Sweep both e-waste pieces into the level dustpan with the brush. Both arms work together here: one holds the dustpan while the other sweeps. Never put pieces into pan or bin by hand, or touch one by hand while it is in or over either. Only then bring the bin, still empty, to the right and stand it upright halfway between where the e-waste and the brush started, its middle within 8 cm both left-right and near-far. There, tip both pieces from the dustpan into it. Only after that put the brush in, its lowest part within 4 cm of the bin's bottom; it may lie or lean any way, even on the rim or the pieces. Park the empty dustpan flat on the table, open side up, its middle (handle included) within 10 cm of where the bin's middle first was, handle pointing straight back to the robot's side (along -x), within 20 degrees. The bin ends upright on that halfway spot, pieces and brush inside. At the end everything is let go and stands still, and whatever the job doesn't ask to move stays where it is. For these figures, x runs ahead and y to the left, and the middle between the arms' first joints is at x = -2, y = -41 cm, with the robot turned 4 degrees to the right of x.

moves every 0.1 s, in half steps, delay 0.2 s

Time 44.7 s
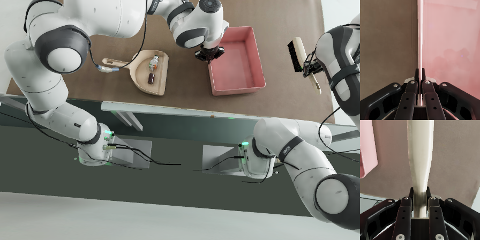C575 R633688348501600500599499511021e600612233 L538715380515599502598485511005e424610335

L510508500498500500538
L508504499498500502526
L504502501500500502513
hold
L496500499
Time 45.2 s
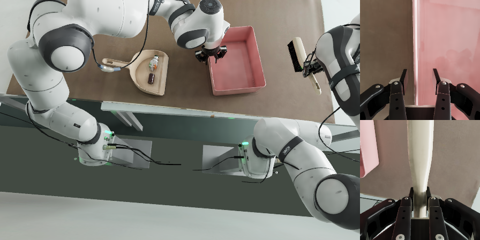C575 R633688348501600500599499511021e600612233 L540716381516599502598484511043e425611337

L494500499
L494500499
L496500499
hold
hold
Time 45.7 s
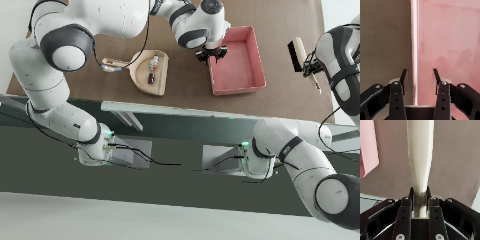C575 R633688348501600500599499511021e600612233 L540716381515599502598485511043e425611337

L494474499
L490450498
L470414495503508496500
L451384490505514495500
L423390486509526491500
